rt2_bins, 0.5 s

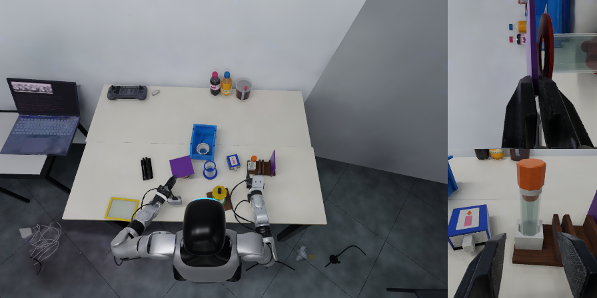R 346 -200 69, 98 2 -22, 2 -100 -1, 45. L 312 162 86, 88 -48 -1, -1 0 -100, 5. Camera -102 -35 1129, 48 -2 -88, 0 -100 2

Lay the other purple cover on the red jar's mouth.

0 128 128 128 128 128 128 116 128 129 124 128 128 128 255
